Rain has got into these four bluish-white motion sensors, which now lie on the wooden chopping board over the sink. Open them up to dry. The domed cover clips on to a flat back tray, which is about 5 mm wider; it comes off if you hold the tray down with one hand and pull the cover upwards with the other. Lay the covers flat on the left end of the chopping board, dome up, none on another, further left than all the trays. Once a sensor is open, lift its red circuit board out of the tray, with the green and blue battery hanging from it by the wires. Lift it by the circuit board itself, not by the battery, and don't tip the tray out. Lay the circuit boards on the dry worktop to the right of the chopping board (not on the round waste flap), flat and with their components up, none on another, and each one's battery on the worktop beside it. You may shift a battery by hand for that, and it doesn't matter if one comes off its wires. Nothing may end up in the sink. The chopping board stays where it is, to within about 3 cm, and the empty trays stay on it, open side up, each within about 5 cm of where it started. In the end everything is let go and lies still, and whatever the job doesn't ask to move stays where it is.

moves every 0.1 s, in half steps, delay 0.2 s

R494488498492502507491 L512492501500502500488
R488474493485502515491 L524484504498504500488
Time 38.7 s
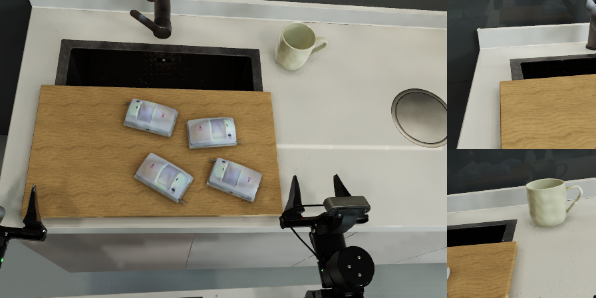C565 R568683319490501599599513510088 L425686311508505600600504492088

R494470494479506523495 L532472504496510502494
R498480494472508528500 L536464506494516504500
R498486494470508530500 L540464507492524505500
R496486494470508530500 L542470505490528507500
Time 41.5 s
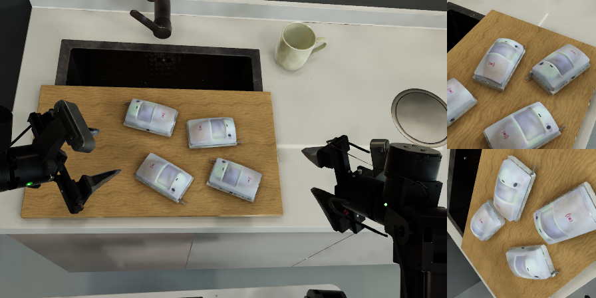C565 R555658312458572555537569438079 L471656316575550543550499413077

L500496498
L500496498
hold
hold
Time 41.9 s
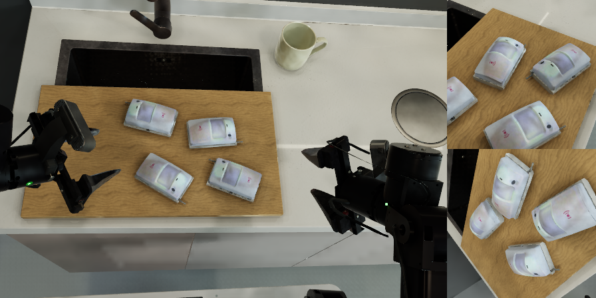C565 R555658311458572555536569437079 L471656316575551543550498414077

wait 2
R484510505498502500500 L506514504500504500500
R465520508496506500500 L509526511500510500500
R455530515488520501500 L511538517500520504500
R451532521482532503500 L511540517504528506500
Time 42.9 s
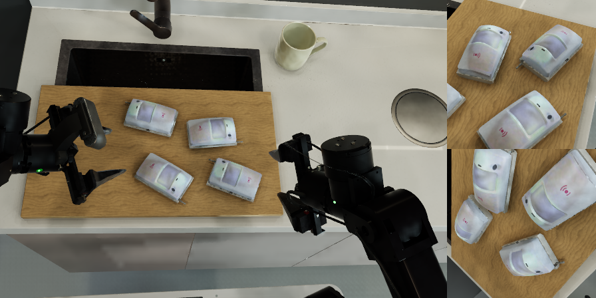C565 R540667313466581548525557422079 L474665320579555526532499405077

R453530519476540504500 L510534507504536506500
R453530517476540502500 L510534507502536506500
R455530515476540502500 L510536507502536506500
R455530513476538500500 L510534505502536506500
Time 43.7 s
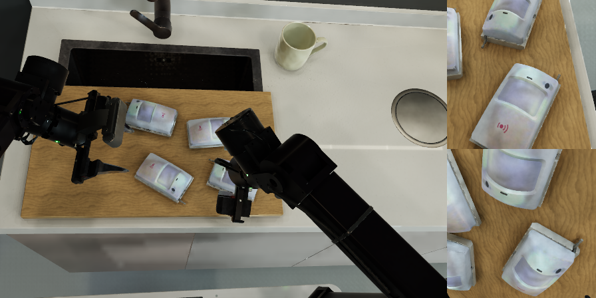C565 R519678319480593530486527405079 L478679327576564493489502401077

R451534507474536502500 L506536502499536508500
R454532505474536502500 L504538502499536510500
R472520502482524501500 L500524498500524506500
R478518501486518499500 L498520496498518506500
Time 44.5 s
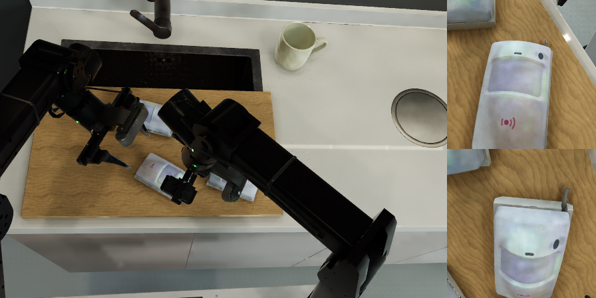C565 R503688323484598512456503410079 L481690331565570470457502410077

R490510499496506498500 L500514496498506502500
R490508497 L498512496
R490508499 L498512498498504502500
R490508501498504498500 L500512500
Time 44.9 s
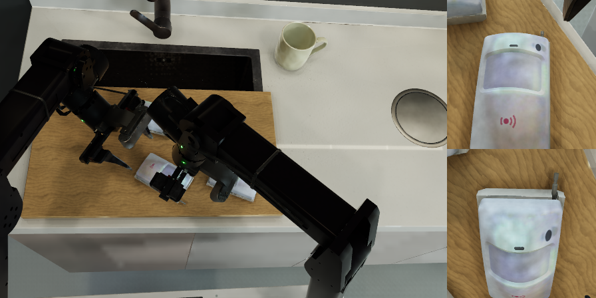C565 R499690323484598509453500412079 L481693332563571468453502412077

R490508503 L500512500
R494506500 L500508498
R498504498 L498506496
L498502494
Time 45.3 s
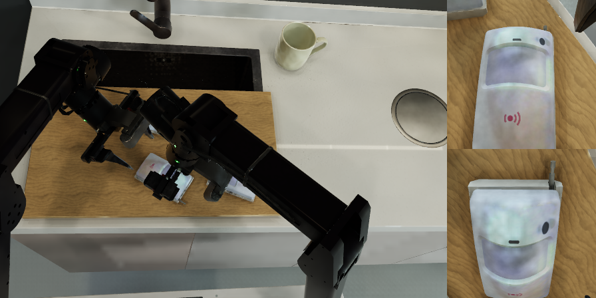C565 R497691324484598508452500412079 L481694333563571467453501412077

R504502498 L498502494
R504502498 L496502494
R504502498 L496502494
R504502498 L498502494
R504502498 L498502496
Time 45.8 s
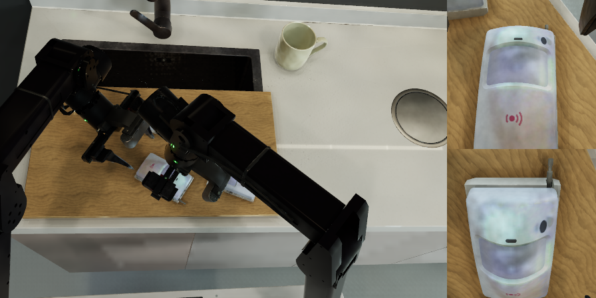C565 R497691324484598508452500412079 L481695332562571467452501412077

R504502498
hold
hold
hold
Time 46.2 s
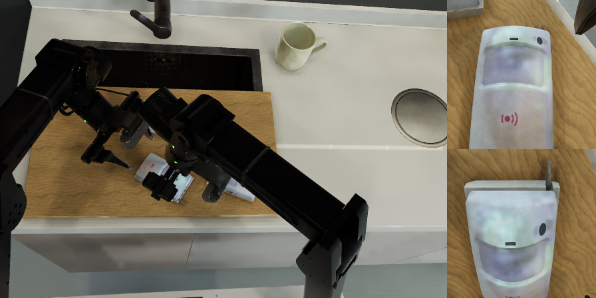C565 R497691324485599508451500413079 L481695332562571467452500412077

hold
R506516496502500504500 L512512493
R513532491505500508500 L523522485
R508544497507500512500 L533526486
R500542504509500515500 L535520490
R494538506507500514500 L531518492
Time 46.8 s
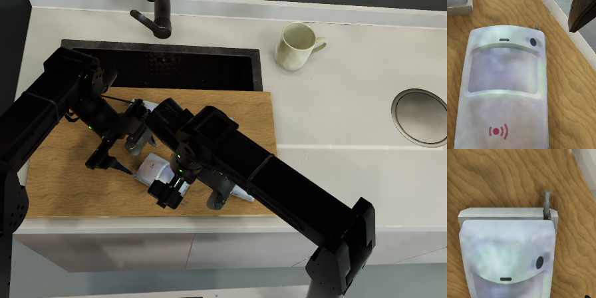C565 R501699321483598510451500413079 L485700329561571465451498413077

R492516507505500510500 L518506497
R492512507503498508500 L516502501
R494516506 L516502499
R494520504 L518504497
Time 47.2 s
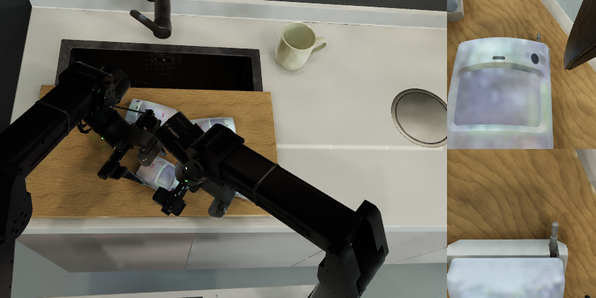C565 R500704321479597513451500413079 L488704327561571465451499413077

R494516504 L516500497
R496514504 L512498499
R496514504 L512496499
R494516504 L514498499
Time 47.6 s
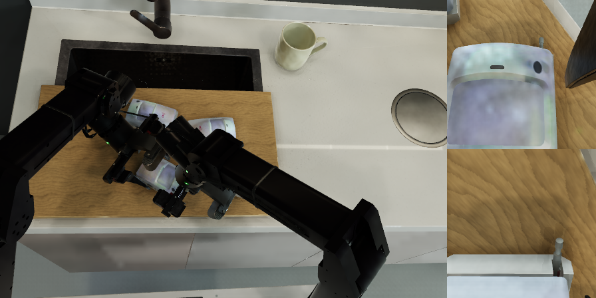C565 R501707321478597513451501413079 L490706326560572465451499413077

R496518504 L516498499
R496512504 L512496501
R496506502 L508492502
R496502502 L506490502
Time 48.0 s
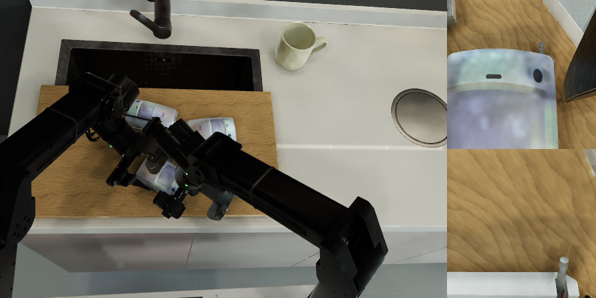C565 R500709322478597513451501413079 L492707325560572465451499413077

R496502502 L506490502
R496500502 L504490502
R496500502 L504492502
R496500502 L504494500
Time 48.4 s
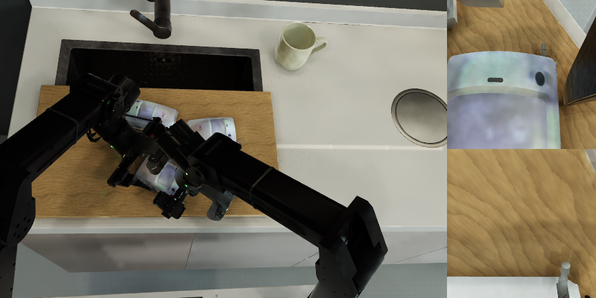C565 R500710322478597513451500413079 L492707325561572466452499412077

hold
hold
hold
hold
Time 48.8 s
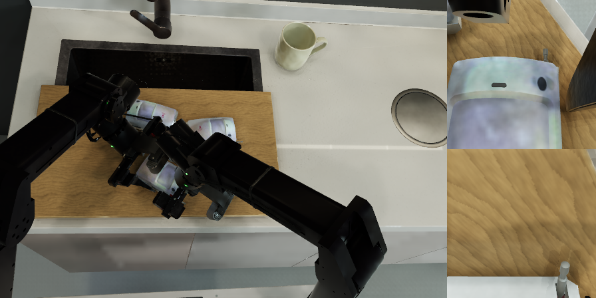C565 R500710322477596513451500413079 L492706325562571466452500412077

hold
R500502500500500500471 L500500500500502500468
R500502500500500500471 L500500500500502500468
R500502500500500500484 L500500500498500500482
R500502500500500500486 L500502500498500500486
R500502500500500500486 L500502500498502500486
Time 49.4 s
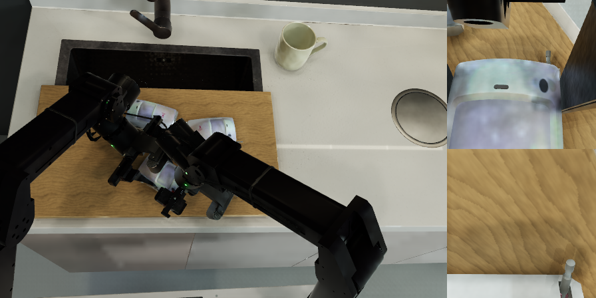C565 R500710322477596513451500413065 L492706325562571466452500412060

R500502500500500500486 L500502500500500500486
hold
hold
L500490498
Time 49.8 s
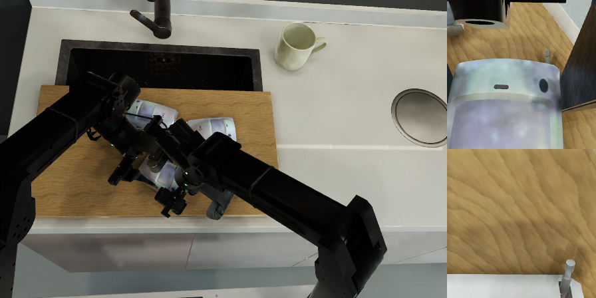C565 R500710322477596513451500413065 L492706325562571466452500412060

L500478498
L498480500
L502482498
R504502498 L504484498
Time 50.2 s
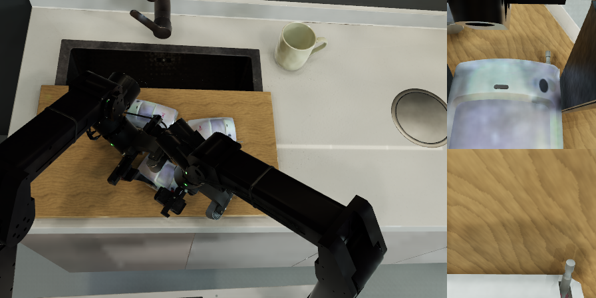C565 R499710322476596513451500413065 L492705326561572466452499412060

R504502498 L504484498
R504502498 L504484498
R504502498 L504486498
R504502498 L504488498
R504502498
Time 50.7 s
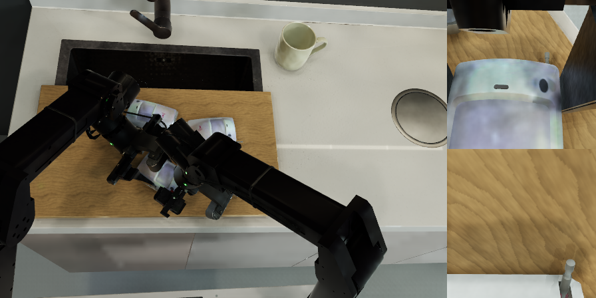C565 R499710322476596513451500413065 L492703325562571466452500412060

R504502498 L496506502
R504502498 L496506502
R504502498 L498506502
L498506502
L498506502
L498504502
hold
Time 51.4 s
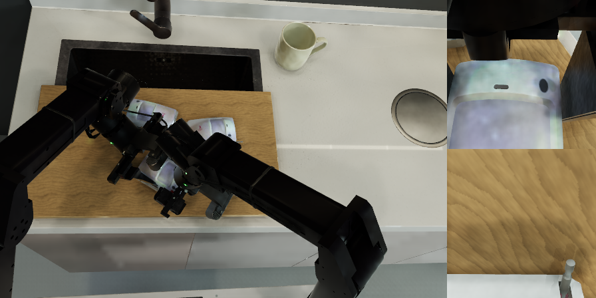C565 R499710322476596514451500413065 L493703325562571466452501412060

hold
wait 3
L492494503
L481488509
L469474516
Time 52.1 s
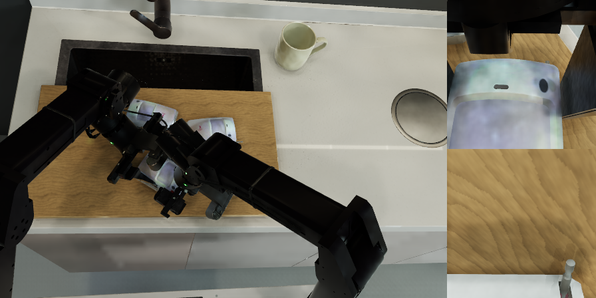C565 R499710322476596514451500413065 L492703326562571466452500412060

L461464520
L459454517
L459450513500504498490
L463454510
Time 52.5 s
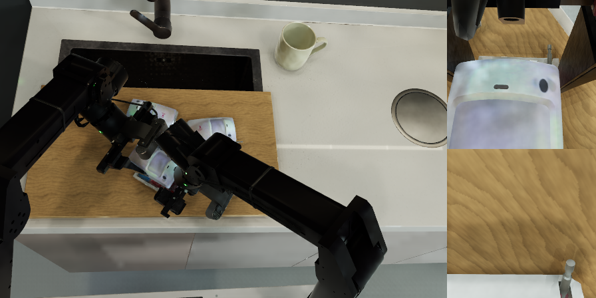C565 R499710322476596514451500413065 L485695331562571467453501412060

L467458508
L480476503
L490492495
L498502496
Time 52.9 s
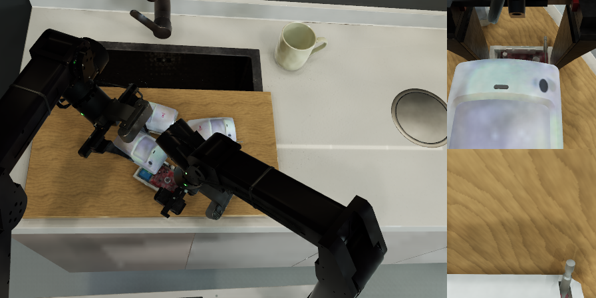C565 R499710322476596514451500413065 L480688333563571467452502412060

hold
hold
hold
hold
hold
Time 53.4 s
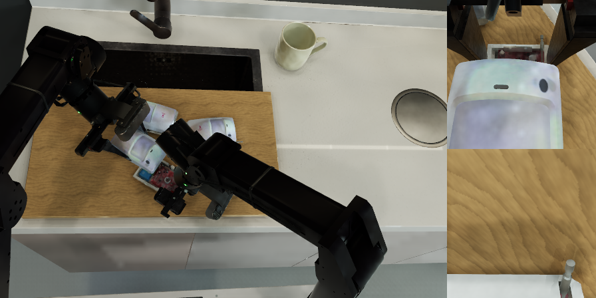C565 R499710322476596514451500413065 L480688333562571466452501412060

hold
R502500500498500498514 L486504507500490500490
R502500500498500498510 L469508514500482500490
R498498500500500500505 L467504522504470498490
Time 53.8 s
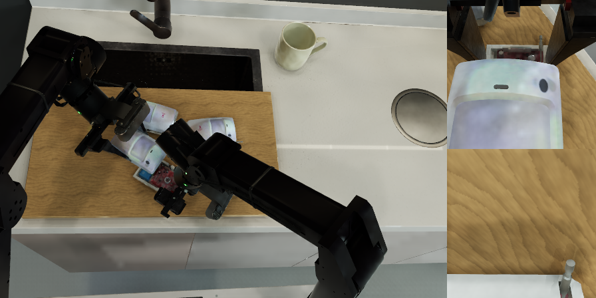C565 R500710322478597512451500413071 L478690333563571467454500411060

R492494503 L473498522504462498490
R492492503 L483496521504458496490
R492490503 L485496521502458496490
R492484503 L485496523502458494490
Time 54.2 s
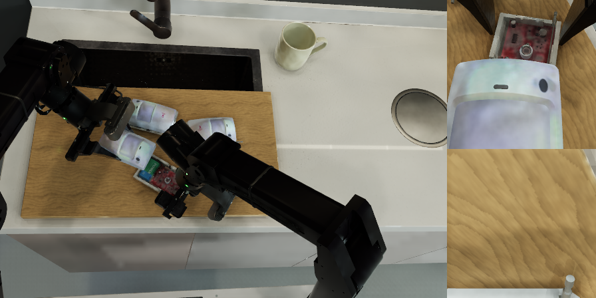C565 R501711321479597512451500413074 L472691335567572480472500404060

R494480504 L484496525502458494490
R496478502 L482494525502458494490
R496474500 L483494523502458496490
R494472502 L481496523504458496490
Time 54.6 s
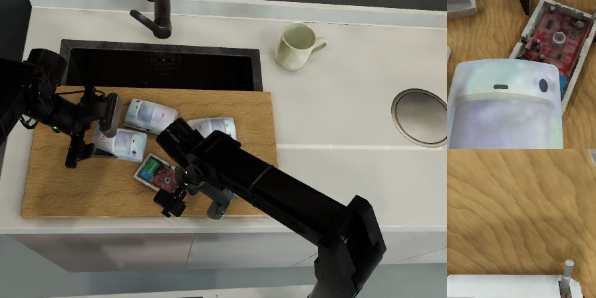C565 R500708322479597512451500413074 L468693337570571500501499400060

R494470502 L478498525504458498490
R492472503 L476498529504458498490
R490474503 L478496529504458498490
R486476505 L476496527504456498490
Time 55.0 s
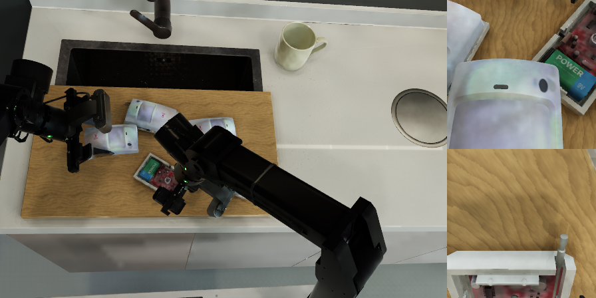C565 R499704322478597512451500413074 L464694339568571517526499403060

R486480505 L476496527504456498490
R486484505 L476496527504460498490
R488488503 L480494525506466498490
R488490503 L483492523506470498490
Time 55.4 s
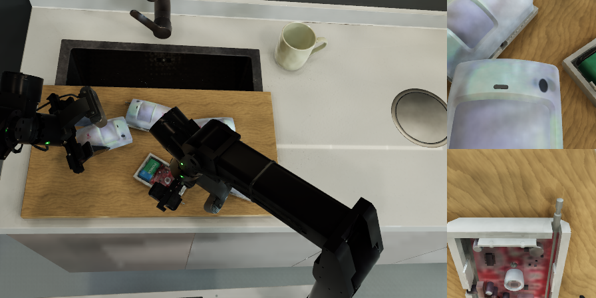C565 R497701323478597513452500412074 L460695341561572533549498413060

R490492503 L485492521506472498490
R492492503 L485494521506474498490
R492492503 L485494521506474500490
R492492501 L489490519506480500490
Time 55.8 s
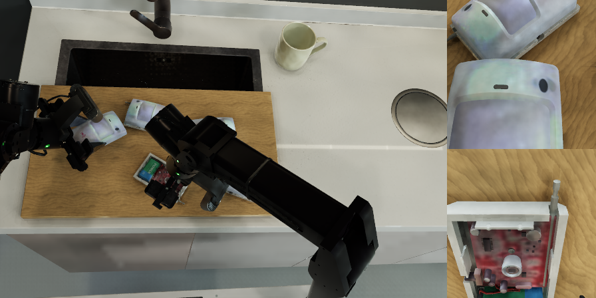C565 R496700323478597512452500412074 L457696343555572543562499422060

R494494502 L493488516506488498490
R496494502 L497488512506494498490
R496496502 L497490510506496498490
R496496502 L497490512506498498490
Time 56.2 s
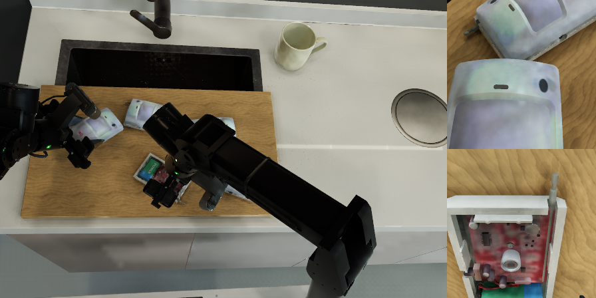C565 R496700324478597512452500412074 L456696344552572546567498426060

R496496502 L499488512506498498490
R496496502 L499490508
L500492506
L500496504
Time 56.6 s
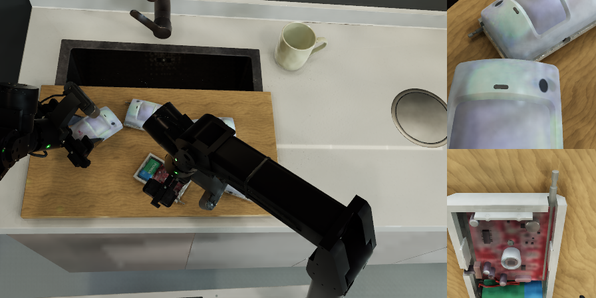C565 R495699324478597513451500413074 L456695345552571547568499426060

hold
hold
hold
hold
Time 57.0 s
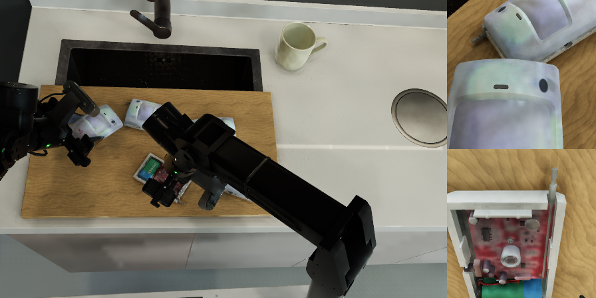C565 R495699324478597513451500413074 L456695345552570548568500426060

R500502500500500502460 L490502505500484500490
R500504500500500500460 L479504511500468500490
R502508498500500500465 L475508512500460500490
R504512496500500500484 L475508512498458500490
R504512496500500500494 L473508512498458500490
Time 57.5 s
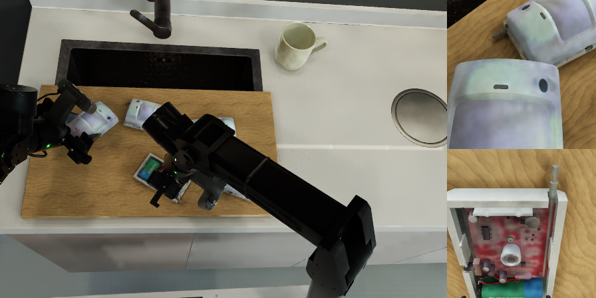C565 R495700324477597513451500413027 L452695347542570557580500441059

R502508498 L473508512500456500490
R502508500 L473510512500456500490
R502508500 L471508512500456498490
R502508500 L471508512500456498490
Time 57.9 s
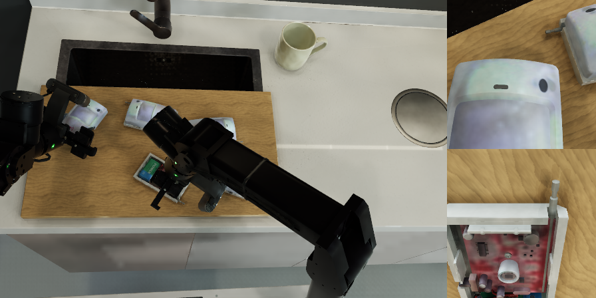C565 R495703323478597513451500413024 L447697349525571566593500464059

R502508500 L471508510498456500490
R504510500 L467512512498458500490
R504510500 L463514514498456500490
R502510500 L455520519500468500490
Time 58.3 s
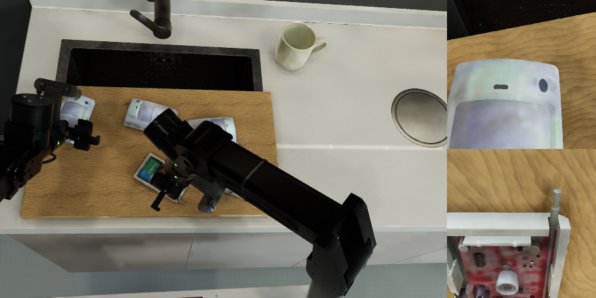C565 R495705323478597513451500413024 L442698351507571570600500490060

R502508500 L453522521500480500490
R502506500 L455524519500488502490
R502506500 L473528512
R502506500 L486530507
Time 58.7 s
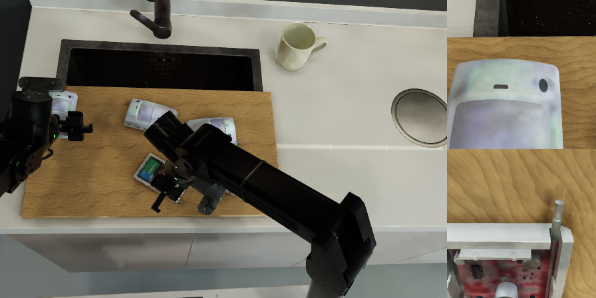C565 R495706323477597513451500413024 L435701355498571571600499503059

R504508500 L492530501
R504508500 L496524502
R502506500 L498520502
R502506500 L498520500
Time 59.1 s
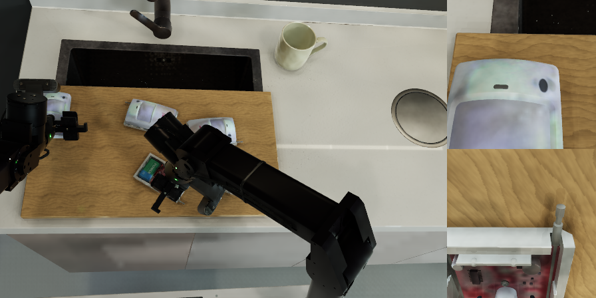C565 R495707323477596513451500413024 L432705356497571571600499505060

R504506500 L498522498
R504508500 L500522498
R504506500 L500520498
R502506500 L500514498
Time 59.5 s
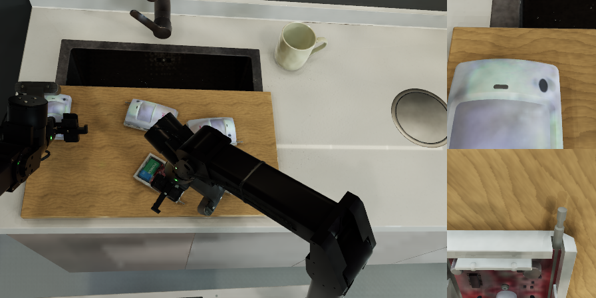C565 R495707323477596513451500413024 L432708356497571571600499504059

R502504498 L500510498
R504504498 L500506498
R504504498 L500508496
L500506498
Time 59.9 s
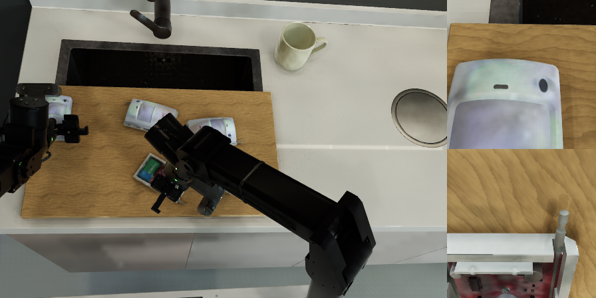C565 R495708323477596513451500413024 L432709356497570571600500504059

hold
hold
hold
hold
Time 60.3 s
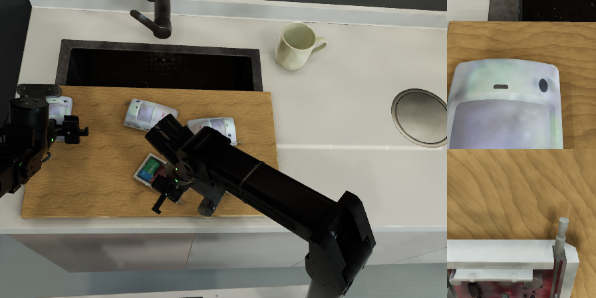C565 R496708323477597513451500413024 L432709356497570571600500504060

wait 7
R500500500500500500476
R500498500500500500476
R500500500500500500488
R500500500500500500489
R500500500500500500489
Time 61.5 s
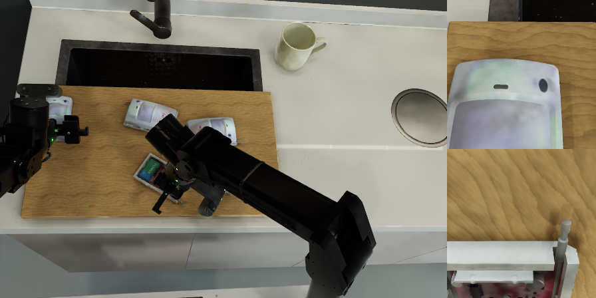C565 R496708323477597513451500413012 L432709356497570571600500504060

R498498504
R496496508
R496486506
R498480502
R502460498
R502442498
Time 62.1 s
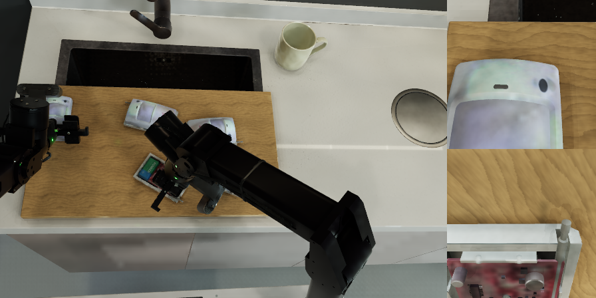C565 R495704324477596513451500413012 L432709356497570571600500504060

R502430496
R504426496
R504426494
R504428492
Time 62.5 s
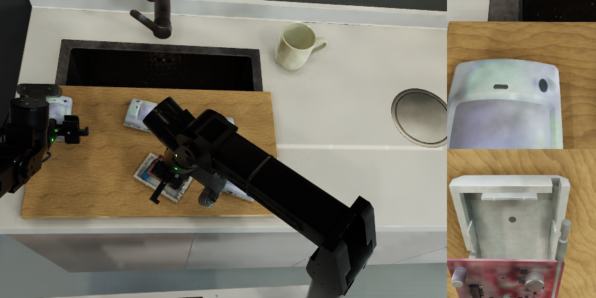C565 R495693325476596514451500413012 L432709356497570571600500504060

R504438492
R504448492
R502472494
R502494496
